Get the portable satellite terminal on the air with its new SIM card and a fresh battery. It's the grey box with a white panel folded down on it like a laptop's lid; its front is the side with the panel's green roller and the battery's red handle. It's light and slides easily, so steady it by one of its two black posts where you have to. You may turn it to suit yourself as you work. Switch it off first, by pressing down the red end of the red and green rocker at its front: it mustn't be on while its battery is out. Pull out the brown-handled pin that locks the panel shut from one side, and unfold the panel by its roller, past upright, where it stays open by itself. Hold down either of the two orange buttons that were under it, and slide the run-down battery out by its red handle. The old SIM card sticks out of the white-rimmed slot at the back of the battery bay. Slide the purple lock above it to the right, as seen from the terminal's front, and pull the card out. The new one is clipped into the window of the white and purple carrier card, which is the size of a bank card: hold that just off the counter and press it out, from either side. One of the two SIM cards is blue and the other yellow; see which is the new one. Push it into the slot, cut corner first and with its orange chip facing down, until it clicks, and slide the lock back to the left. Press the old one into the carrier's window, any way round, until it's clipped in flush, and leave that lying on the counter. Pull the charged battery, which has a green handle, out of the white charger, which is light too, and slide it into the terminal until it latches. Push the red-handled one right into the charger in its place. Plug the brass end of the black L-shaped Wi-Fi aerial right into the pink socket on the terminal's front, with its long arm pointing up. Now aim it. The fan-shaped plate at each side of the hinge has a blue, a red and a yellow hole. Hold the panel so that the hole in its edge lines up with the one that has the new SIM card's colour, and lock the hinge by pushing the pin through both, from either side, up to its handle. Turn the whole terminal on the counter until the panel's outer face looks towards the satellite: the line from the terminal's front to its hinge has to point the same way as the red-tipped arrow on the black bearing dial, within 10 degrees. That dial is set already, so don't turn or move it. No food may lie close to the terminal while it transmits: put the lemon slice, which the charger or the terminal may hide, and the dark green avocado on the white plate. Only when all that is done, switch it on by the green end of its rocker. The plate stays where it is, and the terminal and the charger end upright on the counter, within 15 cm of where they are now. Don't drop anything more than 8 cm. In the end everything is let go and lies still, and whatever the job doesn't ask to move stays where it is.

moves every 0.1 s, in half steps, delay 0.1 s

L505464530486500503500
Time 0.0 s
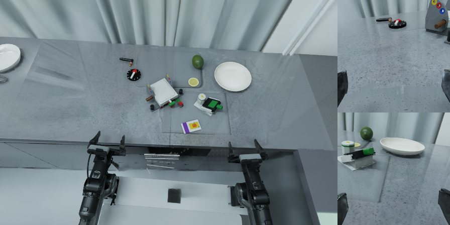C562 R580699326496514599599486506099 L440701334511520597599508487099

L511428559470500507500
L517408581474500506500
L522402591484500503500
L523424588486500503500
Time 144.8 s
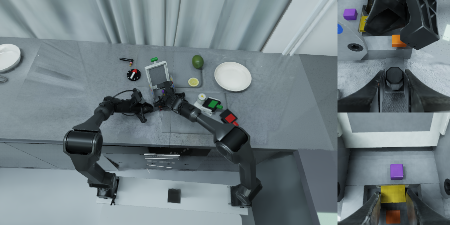C562 R496712389473572564592499540027 L481710373570565531540500409018

R495500506
R496498504
R496498504
R496498504
R496498504
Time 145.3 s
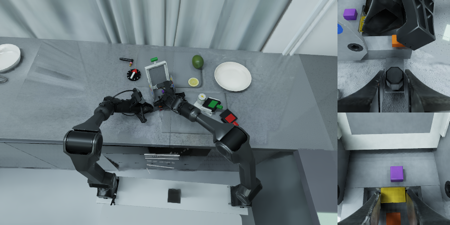C562 R496712389473572564592500540027 L481710373570565531540500409018

R496498502
hold
L502502496
L502502496
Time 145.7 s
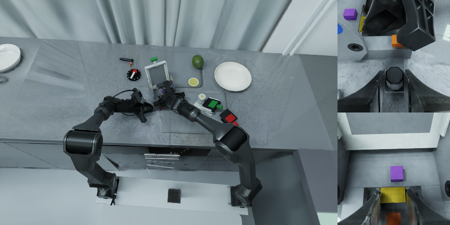C562 R496712390472572564592499540027 L481710373570565531541500409018

L502502496
R500500498 L500502498500500500490
R502500496 L496502500500498500490
R501500494
R501500494
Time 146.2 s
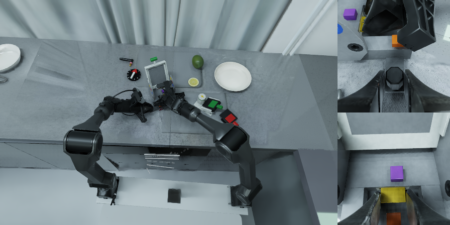C562 R496712390472571565592500540027 L480710373570565531541500409018

R501500494
R503500494
R501500494
R503500494498500498514
R501500494498500498511
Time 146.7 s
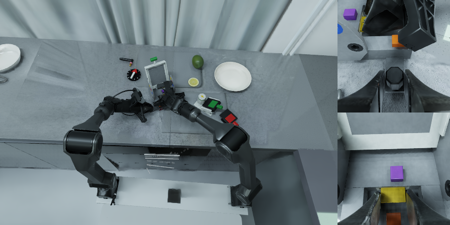C562 R496712390472570565591500540027 L480710373570565531541500409018

R502500496498500498508
R502498496
R502498496
R502498498
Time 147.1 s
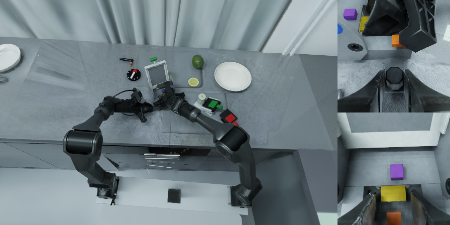C562 R496712390472571565592500540036 L480710373570565531541500409018

R504484496
R505474494498500498500
R505466494
R502470498
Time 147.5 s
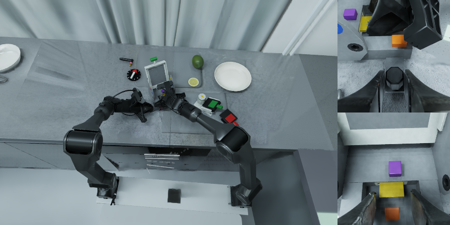C562 R497711388473573563592499540036 L480710373570565531541500409018

R498474504500500500488
R497478510502500500488
R497478512502500500494
R499482514
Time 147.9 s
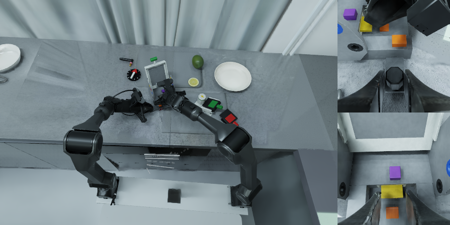C562 R497708388473573563592499540025 L480710373570565531541500409018

R499484514
R501490514
R501498512
R503502510
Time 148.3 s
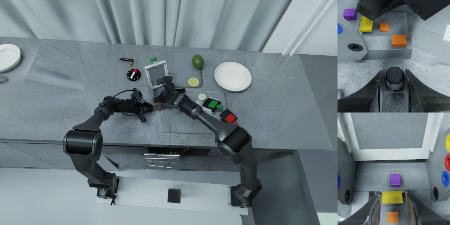C562 R496704390472572563591499541025 L480710373570565531541500409018

R503504508
R501504508
R501504508
R501502506
